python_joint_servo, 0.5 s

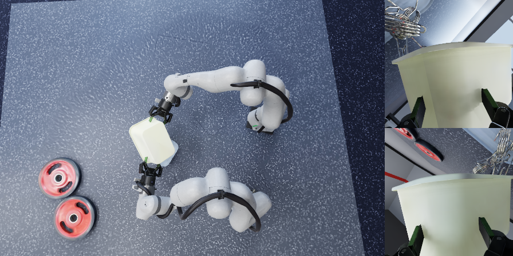R joints -5 27 14 -106 89 119 10, 670 -14 276, 22 95 -24, -78 2 -63, 88. L joints -35 40 56 -112 -100 76 -1, 626 194 241, 19 -95 -26, 78 -1 63, 88. Camera 394 99 1445, 4 -13 -99, -96 -29 0
right.servo_j([-0.083, 0.478, 0.240, -1.852, 1.554, 2.073, 0.170])
right.gripper.move(0.088)
left.servo_j([-0.611, 0.705, 0.985, -1.953, -1.752, 1.323, -0.019])
left.gripper.move(0.088)

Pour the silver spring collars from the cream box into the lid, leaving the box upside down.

right.servo_j([-0.048, 0.415, 0.224, -1.724, 1.405, 2.072, 0.565])
right.gripper.move(0.087)
left.servo_j([-0.636, 0.562, 1.007, -1.835, -1.630, 1.391, -0.369])
left.gripper.move(0.087)
